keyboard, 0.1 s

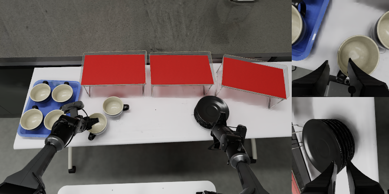R 341 831 315, 10 79 60, -12 61 -79, 17. L -248 827 309, -4 94 35, 96 -6 29, 31. Camera 936, 3 88 48, 100 -3 0

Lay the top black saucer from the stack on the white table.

R> d1 f2 w3 x1 L> x1
